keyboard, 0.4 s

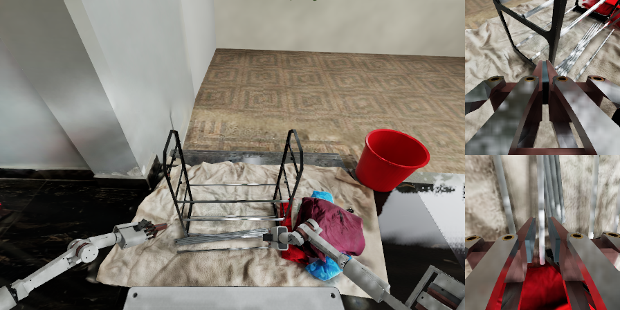R 160 1002 456, -17 89 42, 5 -42 91, 16. L -292 867 443, 56 63 54, 69 0 -72, 0. Base. Camera 1051, 0 71 71, 100 0 0

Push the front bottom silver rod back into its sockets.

R> a1 f7
